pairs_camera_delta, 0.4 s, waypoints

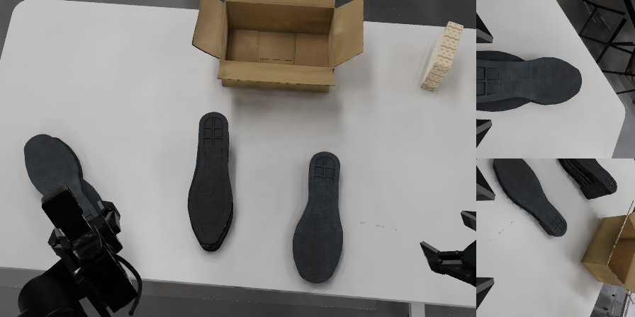R 329 119 943, -41 -29 87, 82 -54 20, 79. L -273 108 1030, -40 -30 87, 83 -53 20, 79. Camera 1094, 0 -36 -93

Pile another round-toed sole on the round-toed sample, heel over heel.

R: position x=+0 y=+0 z=+0 rotation rx=+0.0 ry=-0.2 rz=+0.6 grip=+1 | L: position x=-3 y=+7 z=+35 rotation rx=+0.4 ry=-0.6 rz=-0.2 grip=+1
